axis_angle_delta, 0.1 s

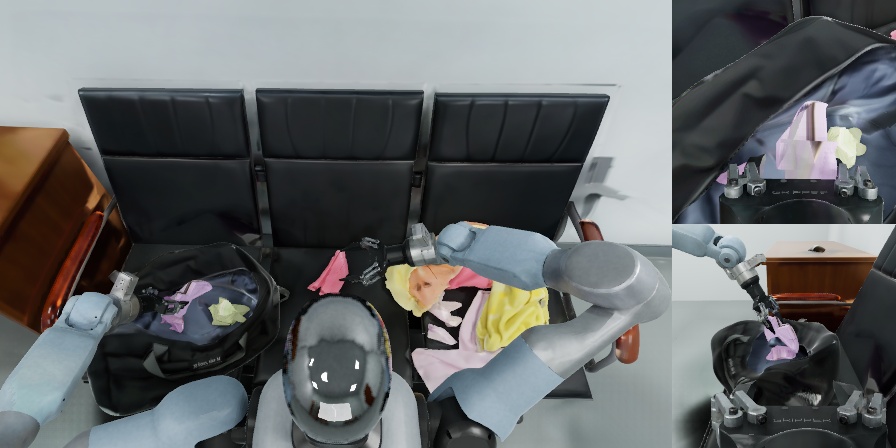R 384 4 340, 0 92 -40, 100 0 0, 84. L 352 476 174, 51 -25 -82, -44 -90 0, 62. Camera -110 -7 1231, 57 3 -82, 4 -100 -1

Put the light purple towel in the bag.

right position: 0.0 0.0 0.0; rotation: -0.19 -0.40 0.90 0.1; gripper: 8.5
left position: -0.6 0.3 -1.6; rotation: 0.34 0.54 0.77 1.2; gripper: 2.2
